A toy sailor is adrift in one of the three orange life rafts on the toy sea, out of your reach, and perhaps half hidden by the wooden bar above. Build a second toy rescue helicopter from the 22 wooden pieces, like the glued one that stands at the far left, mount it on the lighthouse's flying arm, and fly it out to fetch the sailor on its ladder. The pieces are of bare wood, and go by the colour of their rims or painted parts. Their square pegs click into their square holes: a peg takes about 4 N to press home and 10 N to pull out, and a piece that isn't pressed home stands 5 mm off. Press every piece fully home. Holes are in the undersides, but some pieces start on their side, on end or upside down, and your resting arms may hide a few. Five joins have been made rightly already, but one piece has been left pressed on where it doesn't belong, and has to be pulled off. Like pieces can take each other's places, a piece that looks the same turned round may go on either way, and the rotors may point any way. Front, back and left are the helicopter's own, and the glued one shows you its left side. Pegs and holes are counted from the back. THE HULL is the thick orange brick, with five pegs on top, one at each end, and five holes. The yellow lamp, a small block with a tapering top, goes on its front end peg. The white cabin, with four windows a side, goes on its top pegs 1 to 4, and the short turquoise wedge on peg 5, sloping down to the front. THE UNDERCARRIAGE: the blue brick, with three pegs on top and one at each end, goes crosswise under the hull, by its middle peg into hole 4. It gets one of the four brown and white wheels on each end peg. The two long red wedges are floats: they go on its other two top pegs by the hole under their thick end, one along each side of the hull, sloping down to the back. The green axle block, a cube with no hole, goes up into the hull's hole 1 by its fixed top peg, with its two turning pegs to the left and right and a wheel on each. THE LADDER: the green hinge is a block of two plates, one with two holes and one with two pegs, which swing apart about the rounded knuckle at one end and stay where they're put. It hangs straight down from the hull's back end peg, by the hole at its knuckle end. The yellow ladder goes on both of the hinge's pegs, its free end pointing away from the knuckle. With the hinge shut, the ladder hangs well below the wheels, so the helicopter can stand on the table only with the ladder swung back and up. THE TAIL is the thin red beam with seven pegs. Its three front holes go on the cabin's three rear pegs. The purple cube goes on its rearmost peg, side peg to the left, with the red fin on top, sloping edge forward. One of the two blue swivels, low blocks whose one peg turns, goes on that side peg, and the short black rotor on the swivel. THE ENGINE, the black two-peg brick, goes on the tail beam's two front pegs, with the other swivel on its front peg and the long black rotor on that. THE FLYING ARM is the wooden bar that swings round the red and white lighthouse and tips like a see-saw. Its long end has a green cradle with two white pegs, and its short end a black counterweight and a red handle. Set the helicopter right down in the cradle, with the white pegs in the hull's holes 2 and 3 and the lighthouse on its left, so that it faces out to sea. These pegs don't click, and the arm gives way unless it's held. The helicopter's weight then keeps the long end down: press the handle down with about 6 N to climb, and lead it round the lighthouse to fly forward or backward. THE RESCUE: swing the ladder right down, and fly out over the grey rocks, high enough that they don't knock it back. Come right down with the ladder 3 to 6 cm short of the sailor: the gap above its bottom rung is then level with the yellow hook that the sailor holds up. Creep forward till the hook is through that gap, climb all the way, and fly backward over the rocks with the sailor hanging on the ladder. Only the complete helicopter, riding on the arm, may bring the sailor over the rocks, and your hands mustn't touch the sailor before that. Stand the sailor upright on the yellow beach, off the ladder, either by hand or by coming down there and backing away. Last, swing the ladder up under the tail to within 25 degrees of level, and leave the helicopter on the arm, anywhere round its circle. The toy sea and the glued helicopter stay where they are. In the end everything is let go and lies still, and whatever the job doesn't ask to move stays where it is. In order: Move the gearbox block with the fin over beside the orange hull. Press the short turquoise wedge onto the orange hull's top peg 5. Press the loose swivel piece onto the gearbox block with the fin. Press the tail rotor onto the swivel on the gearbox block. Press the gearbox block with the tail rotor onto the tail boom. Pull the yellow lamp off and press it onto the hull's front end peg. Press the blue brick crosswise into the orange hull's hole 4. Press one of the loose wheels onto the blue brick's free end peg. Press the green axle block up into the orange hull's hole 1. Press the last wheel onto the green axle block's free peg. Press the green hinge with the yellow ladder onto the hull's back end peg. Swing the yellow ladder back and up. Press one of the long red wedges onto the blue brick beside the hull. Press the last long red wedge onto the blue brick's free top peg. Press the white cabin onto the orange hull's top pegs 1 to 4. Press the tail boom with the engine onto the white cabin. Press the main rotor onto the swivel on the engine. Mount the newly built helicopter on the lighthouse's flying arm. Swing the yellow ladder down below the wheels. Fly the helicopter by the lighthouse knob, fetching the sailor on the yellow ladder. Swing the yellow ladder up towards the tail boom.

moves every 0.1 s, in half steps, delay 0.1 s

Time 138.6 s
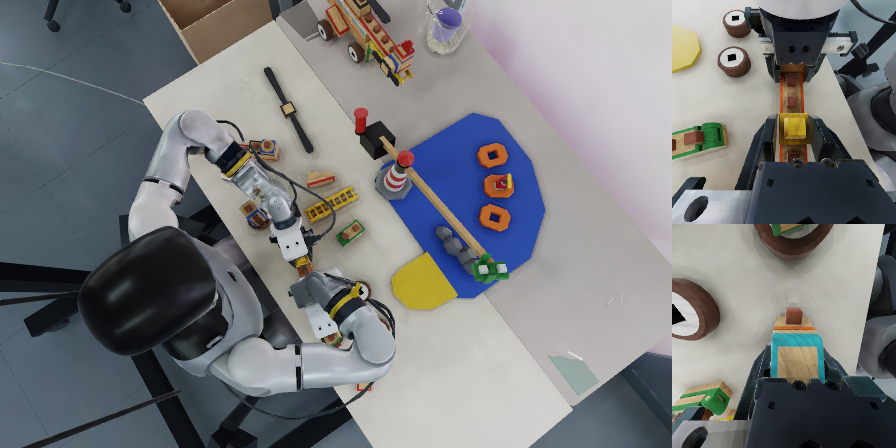C579 R488726252497600500407497463031e515660230 L482716267528570434407503463031e438661322

R500500500500500500490 L500500500500500500490
R500500500 L500500500500500500490
hold
hold
